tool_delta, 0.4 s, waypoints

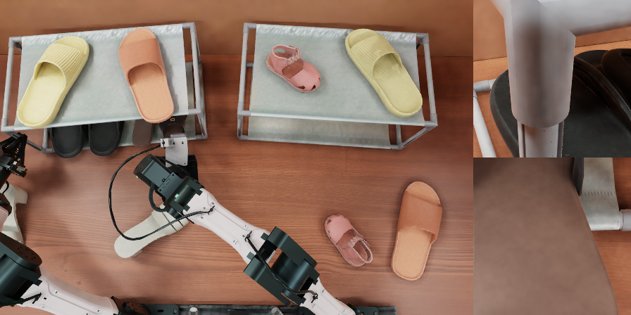R -156 891 258, -10 72 68, 99 7 8, 47. L -559 841 297, 33 13 94, 94 0 -33, 12. Camera 969, 0 96 28, 100 0 0

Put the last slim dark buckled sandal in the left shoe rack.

R517513562492515496482 L500500500499500500488
